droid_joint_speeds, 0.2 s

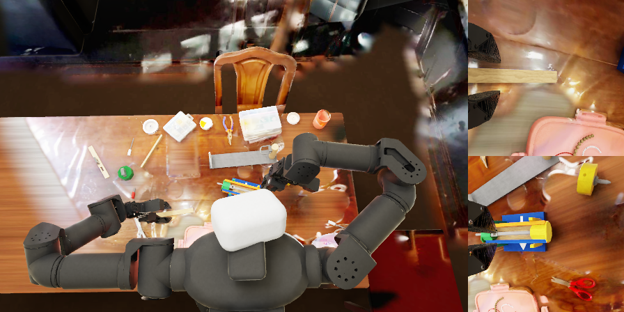R joints -100 -49 96 -130 66 -70 21, 284 -92 225, 1 27 -96, -96 28 7, 12. L joints -11 93 -64 -114 23 0 -26, 218 316 23, 6 -49 -87, -99 -12 0, 37. Camera 28 25 1325, 33 0 -94, -2 -100 0

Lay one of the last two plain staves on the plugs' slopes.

[0.00, 0.00, 0.00, 0.00, 0.00, 0.00, 0.00, 0.87, 0.00, -0.07, 0.00, 0.04, -0.03, 0.03, 0.00, 0.58]
